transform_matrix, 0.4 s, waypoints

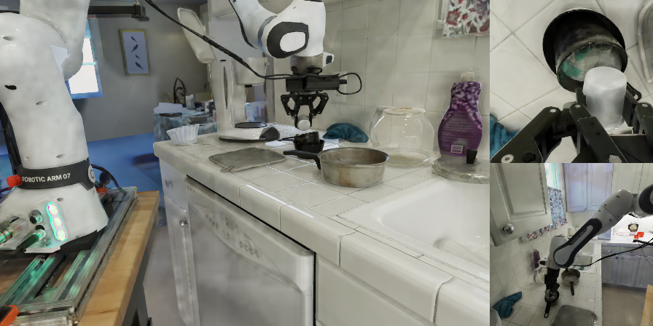R 578 327 103, 6 34 -94, -98 19 0, 38. Camera 277 -643 274, 11 95 -28, 99 -13 -5
matrix: -0.177 -0.982 0.061 0.578 -0.923 0.187 0.337 0.327 -0.343 0.003 -0.939 0.103; gripper: 0.038

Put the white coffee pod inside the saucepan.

matrix: -0.386 -0.911 0.145 0.609 -0.845 0.412 0.340 0.168 -0.369 0.009 -0.929 0.118; gripper: 0.000
